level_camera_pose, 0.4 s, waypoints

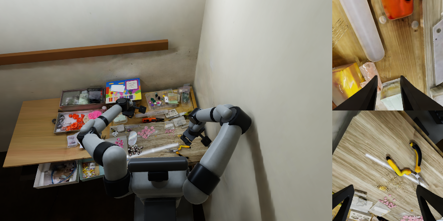R 143 1072 488, 0 100 -2, -69 -1 -73, 89. L -238 1164 700, -1 100 0, -15 0 -99, 31. Camera 1191, 0 84 54, 100 0 0
R536768372500600498431499427089 L440791425499600500485500401031

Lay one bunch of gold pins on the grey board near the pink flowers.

L440798425500600500485500401030
